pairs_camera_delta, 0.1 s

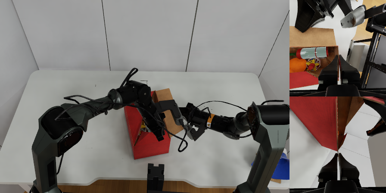R 130 58 1019, -81 -25 53, -35 -53 -77, 3. L 60 129 929, 36 65 67, 20 64 -74, 2. Camera 980, 0 -62 -79

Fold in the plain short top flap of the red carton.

R: rotation rx=+0.1 ry=+0.0 rz=+0.0 grip=-3 | L: position x=-2 y=+4 z=+3 rotation rx=+0.5 ry=+3.9 rz=+6.7 grip=-2
